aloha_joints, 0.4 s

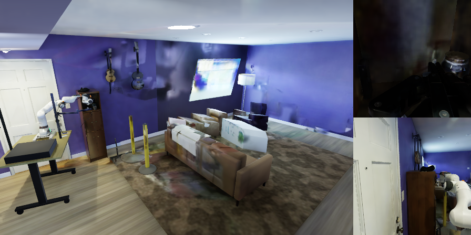R joints -78 51 14 -52 79 107 78, 711 497 223, -11 99 -7, 99 11 1, 4. Camera 1018 -3515 1035, 35 89 -31, 93 -36 0
[-1.359, 0.898, 0.239, -0.910, 1.383, 1.874, 1.366, 0.05]

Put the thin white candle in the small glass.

[-1.365, 0.805, 0.173, -0.989, 1.348, 2.000, 1.428, 0.00]
